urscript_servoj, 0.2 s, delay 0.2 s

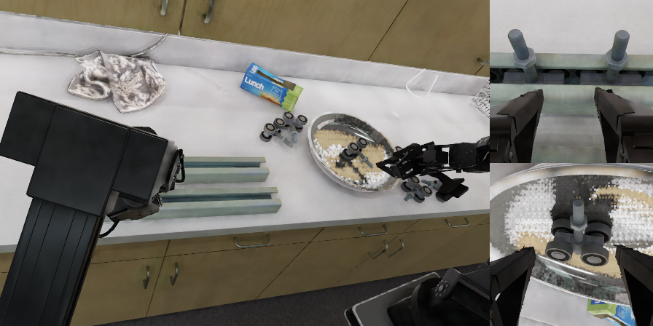R joints -49 42 10 -117 -25 -123, 396 -635 95, 56 -8 -83, -23 94 -24, 64. L joints -32 46 19 -39 -34 20, 492 65 79, 81 -11 -58, -14 -99 -1, 40. Camera 29 193 710, 51 -46 -73, -37 -88 30
servoj([-0.8618, 0.7350, 0.1722, -2.0488, -0.4434, -2.1455]) # right
rq_move(5) # right
servoj([-0.5670, 0.8067, 0.3278, -0.6770, -0.5963, 0.3434]) # left
rq_move(97) # left

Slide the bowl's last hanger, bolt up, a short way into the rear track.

servoj([-0.8368, 0.8490, 0.0812, -2.0190, -0.4162, -2.1615]) # right
rq_move(139) # right
rq_move(99) # left
